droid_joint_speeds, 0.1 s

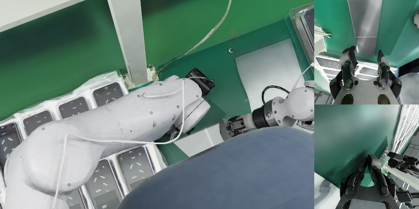R joints -69 -25 25 -95 -157 2 -30, 234 -183 10, 9 70 -70, 15 69 71, 0. L joints 4 -104 40 -66 -14 14 -48, 308 -74 36, 1 0 -100, -91 -41 -1, 60. Camera 188 24 1068, 17 -7 -98, -38 -93 0

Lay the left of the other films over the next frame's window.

[0.00, 0.00, 0.00, 0.00, 0.00, 0.00, 0.00, 1.00, 0.12, -0.04, 0.06, 0.16, 0.04, -0.07, 0.04, 0.50]
